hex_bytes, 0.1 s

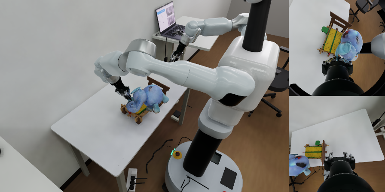R 207 723 1161, -35 94 0, 65 24 72, 59. L -91 759 803, 40 91 8, 85 -34 -40, 5. Camera 962, 0 67 74, 100 0 0

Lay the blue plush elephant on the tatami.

8008008008008008004868627E57FD81087D748FFF
